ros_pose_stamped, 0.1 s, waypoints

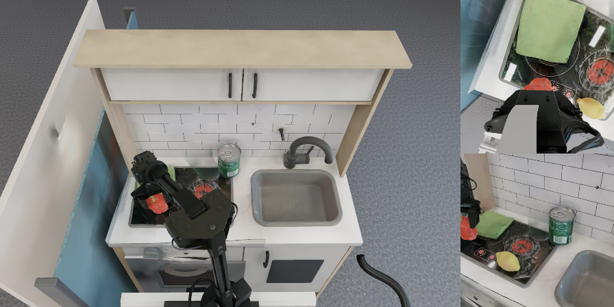R 257 165 88, -1 1 -100, 36 -93 -1, 42. Camera -200 8 857, 61 -4 -79, -5 -100 1
pose: {position: {x: 0.2570, y: 0.1650, z: 0.0876}, orientation: {x: -0.983, y: -0.185, z: 0.004, w: 0.004}}
gripper: {position: 0.0419}

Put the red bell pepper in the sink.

pose: {position: {x: 0.2642, y: 0.1046, z: 0.0976}, orientation: {x: -0.988, y: -0.157, z: -0.003, w: 0.001}}
gripper: {position: 0.0345}
